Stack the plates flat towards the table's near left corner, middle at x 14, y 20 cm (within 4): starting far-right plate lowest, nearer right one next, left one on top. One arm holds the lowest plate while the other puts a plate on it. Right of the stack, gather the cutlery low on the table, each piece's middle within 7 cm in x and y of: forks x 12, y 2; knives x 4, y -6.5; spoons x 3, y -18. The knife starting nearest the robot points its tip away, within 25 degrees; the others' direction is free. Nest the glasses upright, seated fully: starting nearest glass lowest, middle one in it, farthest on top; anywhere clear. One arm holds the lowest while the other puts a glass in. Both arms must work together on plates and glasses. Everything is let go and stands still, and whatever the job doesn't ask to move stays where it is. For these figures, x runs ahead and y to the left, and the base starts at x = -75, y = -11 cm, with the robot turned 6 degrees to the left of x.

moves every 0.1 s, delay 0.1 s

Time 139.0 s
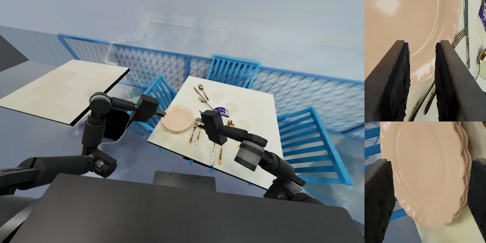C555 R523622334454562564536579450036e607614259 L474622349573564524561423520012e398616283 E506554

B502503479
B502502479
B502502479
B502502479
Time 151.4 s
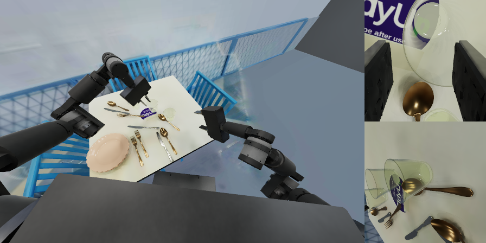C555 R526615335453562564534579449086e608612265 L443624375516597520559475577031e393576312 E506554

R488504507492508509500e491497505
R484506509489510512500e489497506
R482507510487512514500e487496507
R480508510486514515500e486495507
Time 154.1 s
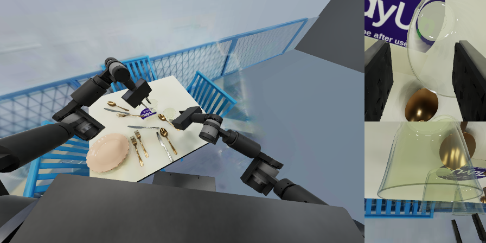C555 R491631352442562553432499426086e588604274 L443629374516597519559475577031e392579311 E506554

R494506504502500502500 L499506500
R492507506503500503500e505498503 L500507501
R493509506503500503500e507497504 L500507500
R494507506503500503500 L500507500
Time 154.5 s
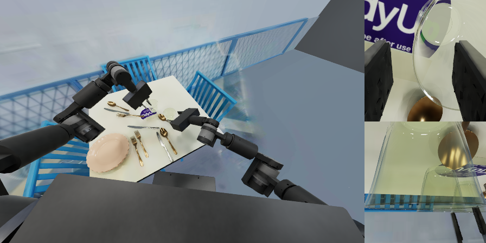C555 R488634354440558555432499426086e588604273 L443632374516597519559475577031e392580310 E506554

R494507505503500503500 L500506500
R494506504503500503500 L500505500
R496503502e503496504 L500503500
R496503503e503492508
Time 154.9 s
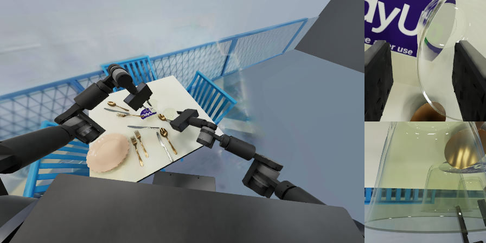C555 R486637357438553558432499427086e588605272 L443635374516597519559475577031e392582309 E506554

R497503505
R496503504
R495502504
R496502503
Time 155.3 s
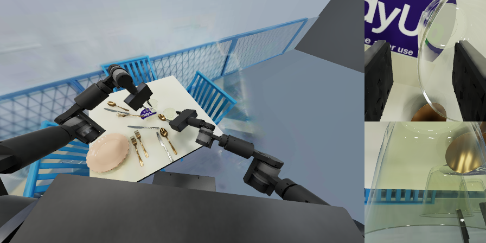C555 R485639358438553558432500427086e588603274 L443635374516597519559475577031e392582309 E506554

R496501503e500491508
R497502503e501490509
R498501503
R498502502
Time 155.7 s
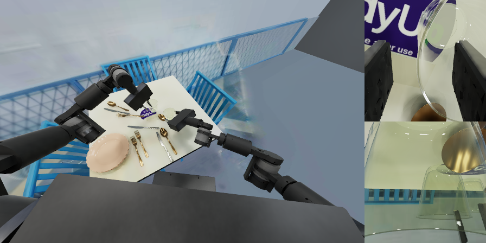C555 R482639359437552558432500426086e587601276 L443635374516597519559475577031e392582309 E506554

R498501502
R498501502
R498501502e500493506
R497501501e500492506
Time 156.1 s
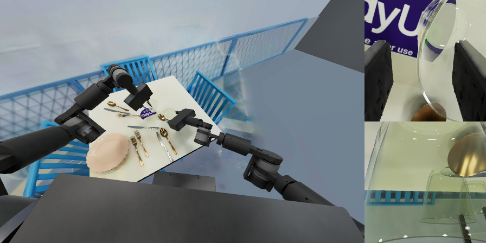C555 R482640360438553558432499427086e586600277 L443635374516597519559475577031e392582309 E506554

R498500502
R499501502
R498500501
R498501501
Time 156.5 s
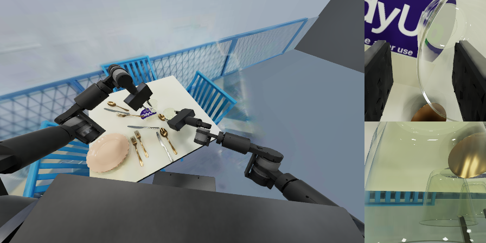C555 R482641361438553558432500427086e586598278 L443635374516597519559475577031e392582309 E506554

R498501502
R498501502e499493504
R498500501e499493505
R499500501
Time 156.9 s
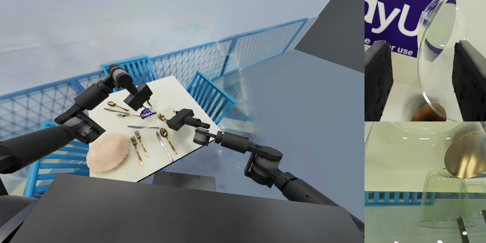C555 R480641361437553558432499427086e585597279 L443635374516597519559475577031e392582309 E506554

hold
hold
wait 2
R500500500500500500495 L500500500500500500495
R500500500500500500495 L500500500500500500495
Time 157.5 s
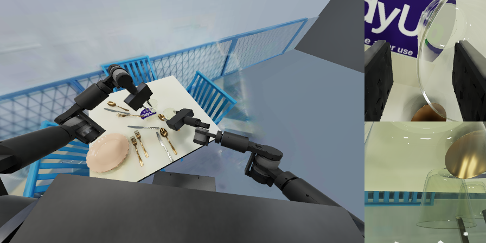C555 R480641362437553558432500427085e585596279 L443635374516597519559475577030e392582309 E506554

R500499500500500500490 L500499500500500500490
R500499500500500500490 L500499500500500500490
R500500500500500500490 L500500500500500500490
R500500500500500500490 L500500500500500500490
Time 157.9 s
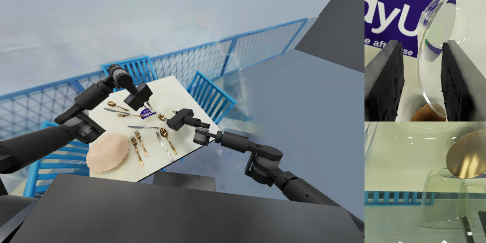C555 R480641362437553558432500427076e585596279 L443635374516597519559475577017e392582309 E506554

R500499500500500500495 L500500500500500500492
R500499501500500500495 L500499500500500500494
R500500500500500500495 L500499500500500500495
R500500500500500500505 L500500500500500500495
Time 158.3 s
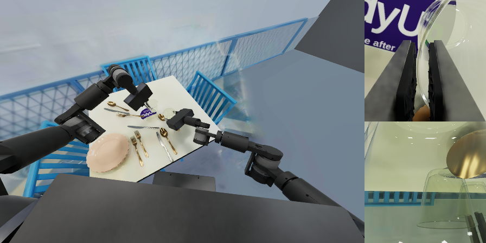C555 R480641362437553558432500427076e585596279 L443635374516597519559475577006e392582309 E506554

L500500500500500500495
L500499500500500500495
L500500500500500500505
hold
hold
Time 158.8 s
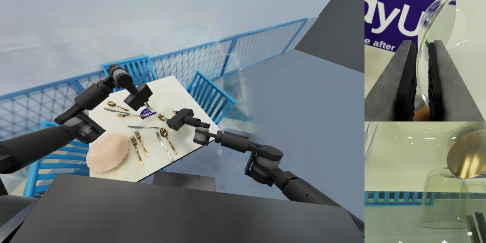C555 R480641362437553558432500427076e585596280 L443635374516597519559475577005e392582309 E506554

hold
R501501501e500498501
R503504504499499499500e500494504
R506506509498498498500e500489507
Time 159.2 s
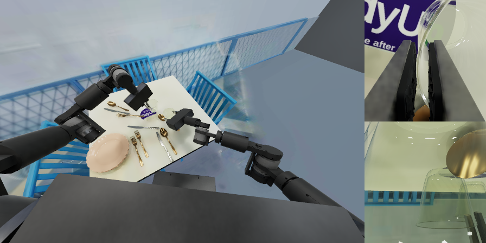C555 R480641362437552557433500426076e585595280 L443635374516597519559475577005e392582309 E506554

R510505515e500486510
R515503521e501484510
R517499525500501500505e501483510
R517494527501502501500e501484509
